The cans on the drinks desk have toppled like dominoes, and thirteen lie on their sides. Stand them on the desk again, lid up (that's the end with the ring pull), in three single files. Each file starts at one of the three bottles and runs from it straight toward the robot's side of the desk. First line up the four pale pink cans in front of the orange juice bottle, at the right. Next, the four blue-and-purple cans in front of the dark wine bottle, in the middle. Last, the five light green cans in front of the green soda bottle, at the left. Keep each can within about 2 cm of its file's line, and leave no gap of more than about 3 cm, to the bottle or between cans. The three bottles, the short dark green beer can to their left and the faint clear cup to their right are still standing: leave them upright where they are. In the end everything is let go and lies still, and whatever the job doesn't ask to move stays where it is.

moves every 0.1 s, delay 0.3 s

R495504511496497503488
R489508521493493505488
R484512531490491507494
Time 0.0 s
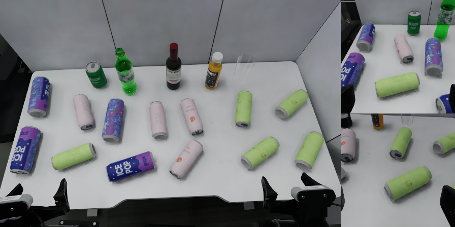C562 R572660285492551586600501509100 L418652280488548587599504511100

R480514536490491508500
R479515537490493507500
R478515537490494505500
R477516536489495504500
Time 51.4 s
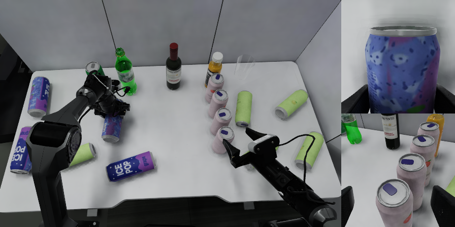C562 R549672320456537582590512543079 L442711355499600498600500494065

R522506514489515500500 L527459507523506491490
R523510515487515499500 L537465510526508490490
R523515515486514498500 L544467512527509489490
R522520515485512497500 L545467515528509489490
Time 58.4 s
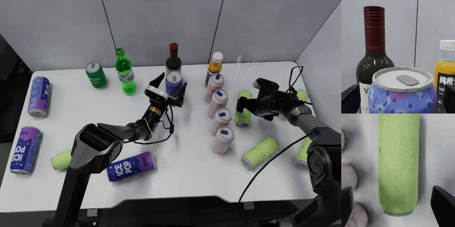C562 R570698356488592538595522478079 L502681380548489587588501452087

L473534475480505514500
L464542480476504517500
L457550485473500518500
L454553487472497518500
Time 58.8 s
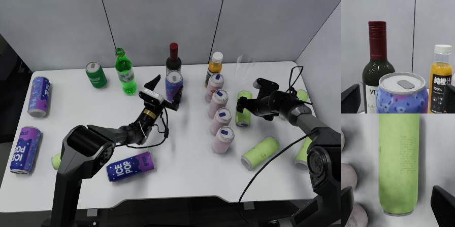C562 R570698356488592538595522478079 L498676374550492586586501450087

L453554489472494517500
L453554490472493516500
L452554492473491515500
L451553493473490514500
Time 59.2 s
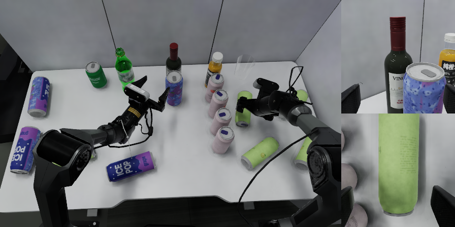C562 R570698356488592538595522478079 L483676371549511587587503451087

L451553494473489513500
L450552494473489513500
L450551494473489512500
L450548495474489512500
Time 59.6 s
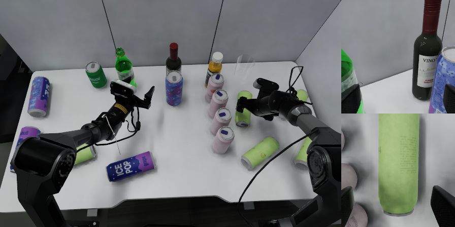C562 R570698356488592538595522478079 L469678373538527589591504460087

L451545497475489511500
L451544496475489511500
L451543495474489511500
L451543494474489511500
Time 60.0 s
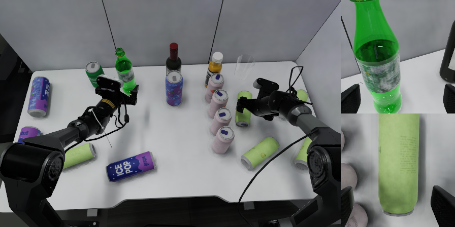C562 R570698356488592538595522478079 L454680375524542588595506471087

L451542493473490511500
L451542492473490510500
L451543490472491508500
L452546488472491508500
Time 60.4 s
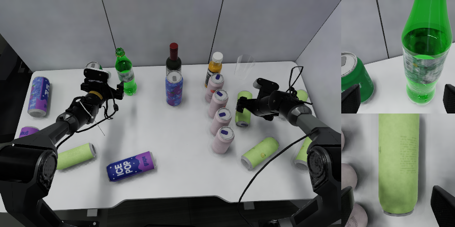C562 R570698356488592538595522478079 L439681379510554584598511481087

L452549486471492507500
L453550485470491506500
L453549483470492506500
L454548482470492505500
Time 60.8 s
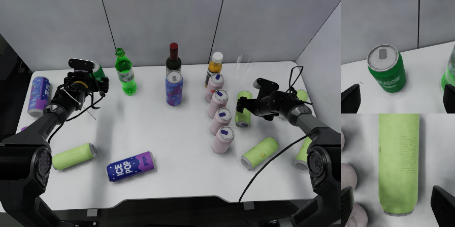C562 R570698356488592538595522478079 L426680381500563578598515489087

L454548481471493504500
L454548480471493504500
L454548479471493503500
L455547479471493501500
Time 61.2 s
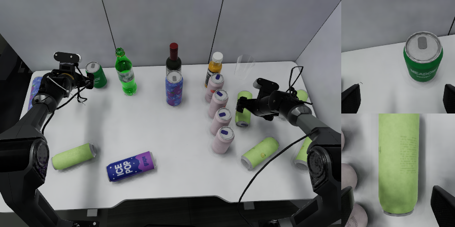C562 R570698356488592538595522478079 L409681383488574566598518497087

L456546478472494501500
L457546478472494500500
L458546477473493499500
L459546477474493497500
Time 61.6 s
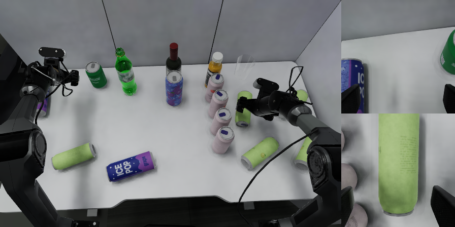C562 R570698356488592538595522478079 L395682383481581556598521502087

L474545476477495497500
L477545476479496496500
L480544478480496496500
L481544479480496496500
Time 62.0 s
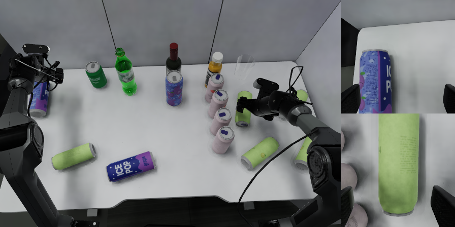C562 R570698356488592538595522478079 L378684383476587544597524507087

L487543477481497496500
L490543476481497495500
L492543477482497495500
L492543478483497495500
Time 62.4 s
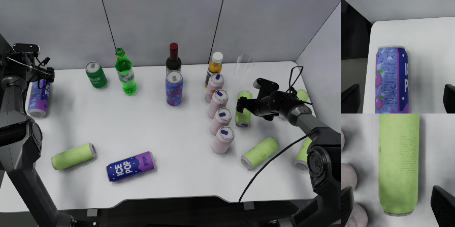C562 R570698356488592538595522478079 L371685383474588539597524510087

L494543477483497495500
L495542477483498495500
L496542477483498495500
L496542477483498495500
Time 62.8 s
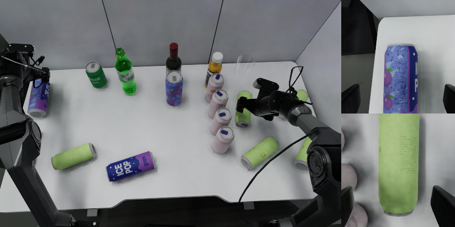C562 R570698356488592538595522478079 L367686383473589537596524512087

L496542477484498494500
L499542478484498494500
L502541478484499494500
L505541478484499495500
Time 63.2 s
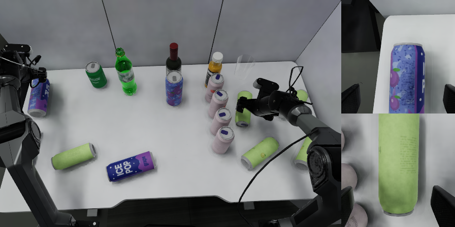C562 R570698356488592538595522478079 L364686383472589536596524514087

L506541478484500494500
L507541478484500494500
L507541479484500494500
L506535481487499495500
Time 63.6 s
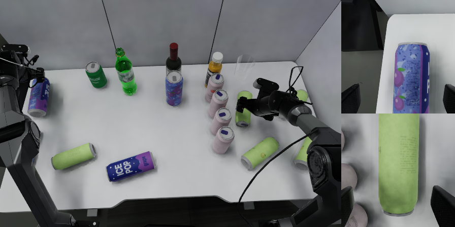C562 R570698356488592538595522478079 L363686383472589535596524514087

L504523485491499497500
L503511491495500498500
L502504496
L501501498
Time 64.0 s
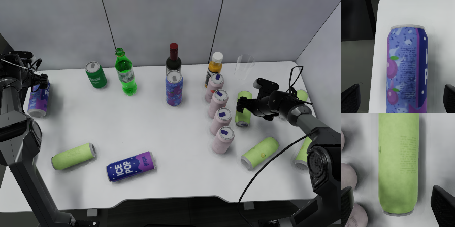C562 R570698356488592538595522478079 L364694379476593526597522512087

hold
hold
hold
L498509502
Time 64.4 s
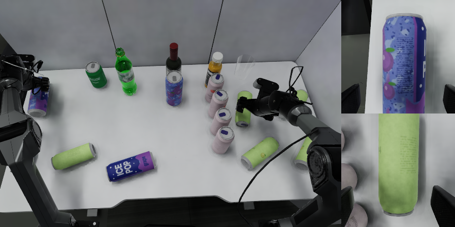C562 R570698356488592538595522478079 L365696377477595523597521511087

L496518503
L494528505
L494534507
L495531507
L496526506
L496518505
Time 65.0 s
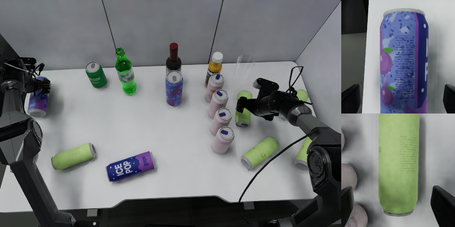C562 R570698356488592538595522478079 L364703377477595522597521511087

L496513505
L496509505
L497508505
L498504504501499501462
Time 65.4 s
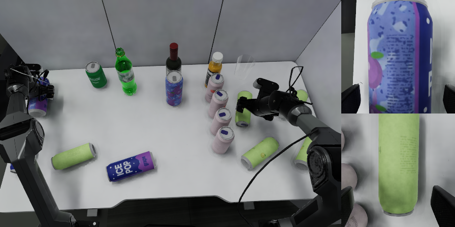C562 R570698356488592538595522478079 L363710378478595521597521510087

L498501504501499501462
L498498505502499501476
L500498505502500501484
L499498505502500501484
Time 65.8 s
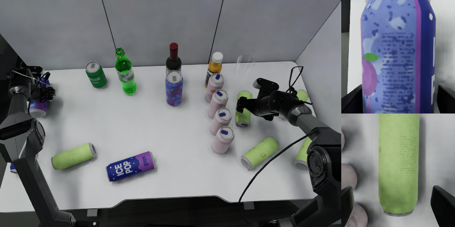C562 R570698356488592538595522478079 L363713378478595521597521511066

L499498505502500501484
L499497504
L500497504
L500491504
L499484504
L498472504503500501490
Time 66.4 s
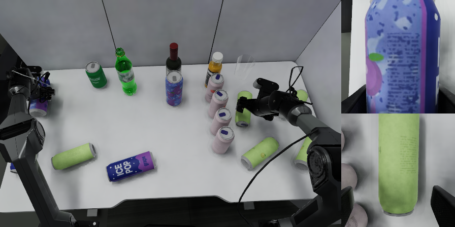C562 R570698356488592538595522478079 L362713378478595521597521511066

L499461503503500501490
L500449503503501502490
L500438504505503502490
L506437503505511502490
L513439500504519502490
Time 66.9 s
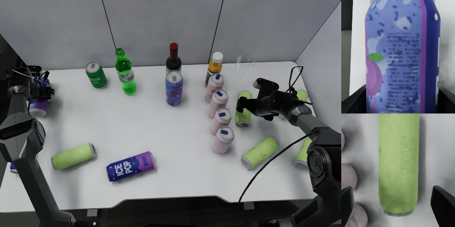C562 R570698356488592538595522478079 L362712377478596519597520511066

L521446494503524501490
L527455488500526499490
L531462485499527498490
L533465485500527498490
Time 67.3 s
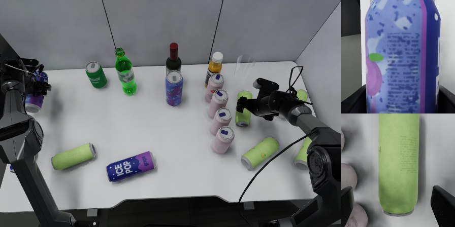C562 R570698356488592538595522478079 L365700377481596521598520497066

L534468483500527498490
L535470482500527498490
L535473482501527498490
L535476482501527497490
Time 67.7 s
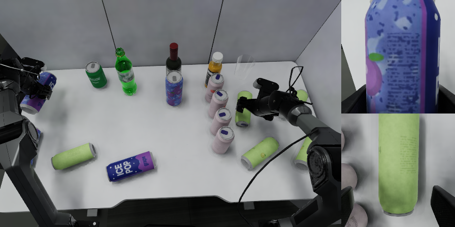C562 R570698356488592538595522478079 L374696370491598519594515470066

L534481481501527497490
L533484481502527496490
L533489479502527496490
L532492479502527495490
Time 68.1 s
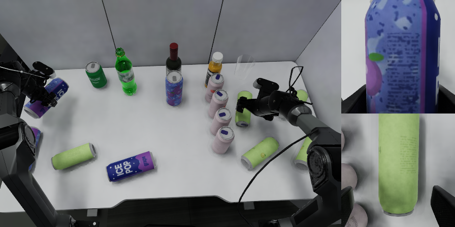C562 R570698356488592538595522478079 L383694364500599517584509447066

L532495478502527495490
L532498478502527494490
L531501478502526494490
L528502481502524494490
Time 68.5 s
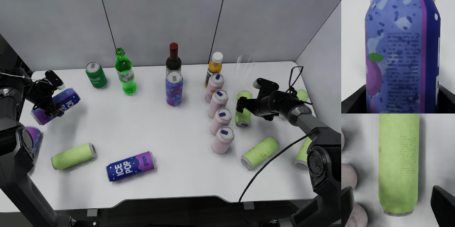C562 R570698356488592538595522478079 L393696356510599512566502425066

L522498487503518495490
L516498492504516496490
L513498496505514496490
L511499497505514496490
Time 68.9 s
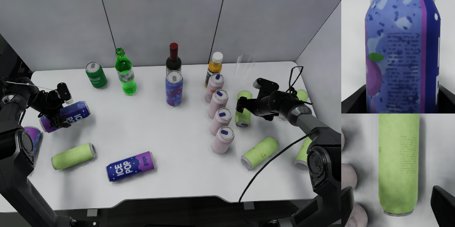C562 R570698356488592538595522478079 L401702347519598505542496410066

L510498498504511496490
L508499498503506497490
L507500499502503498490
L506501499
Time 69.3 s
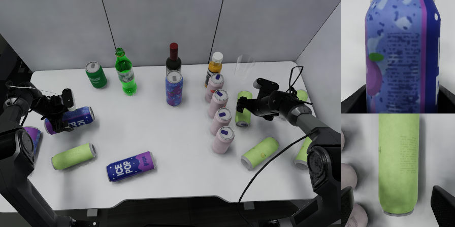C562 R570698356488592538595522478079 L403704346522597506531499405066

L505501500
L506501500501501497490
L506499500501501497490
L506496499501501497490
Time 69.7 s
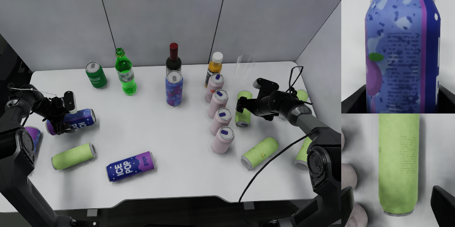C562 R570698356488592538595522478079 L404707346522597506529500404066

L506493499
L506492499
L506492500
L505492499
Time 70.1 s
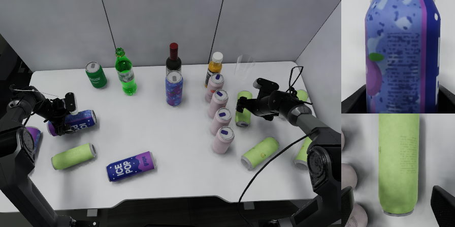C562 R570698356488592538595522478079 L404708346523597506528499404066

L505492499
L503493499
L502494499
L501496499
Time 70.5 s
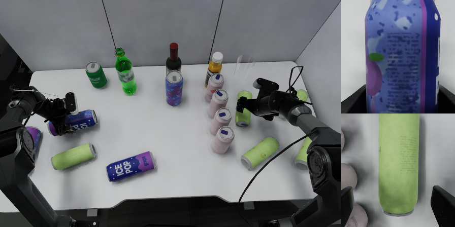C562 R570698356488592538595522478079 L405708346524597506528499404066

L501498499
hold
hold
hold
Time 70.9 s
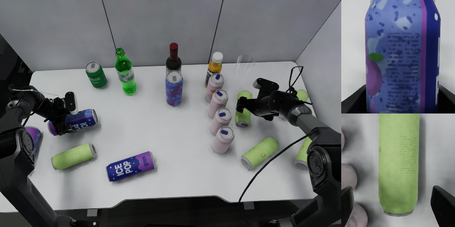C562 R570698356488592538595522478079 L405707346525597507528500404066

hold
L499505500
L497510500
L497514499
L496517500
L495517500500500501490
L494516501
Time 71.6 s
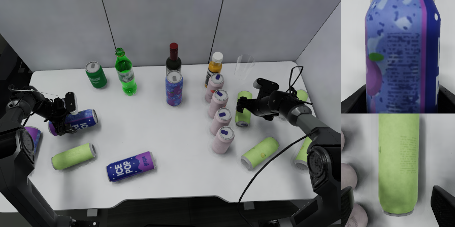C562 R570698356488592538595522478079 L405707346525597506527499404066

L494513501
L495512500
L495510500
L496510500
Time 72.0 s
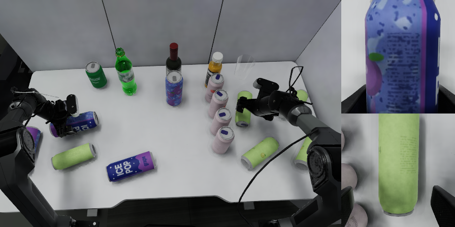C562 R570698356488592538595522478079 L405710346525597506526500403066

L496509500499499501522
L496508500499499501522
L496503500499499500517
L495500500
